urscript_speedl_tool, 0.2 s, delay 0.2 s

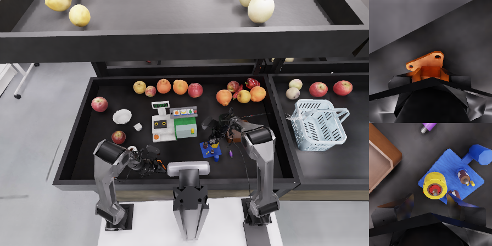R 148 1014 551, -11 99 12, -63 2 -78, 56. L -166 1056 416, 21 91 36, -89 2 45, 34. Camera 1084, -2 84 54, 100 2 0

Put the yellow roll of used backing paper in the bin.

speedl(in_tool([0.003, -0.002, -0.001, -0.02, 0.01, -0.02]), a=5) # right
rq_move(86) # right
speedl(in_tool([0.000, 0.000, 0.000, 0.00, 0.00, 0.00]), a=5) # left
rq_move(255) # left
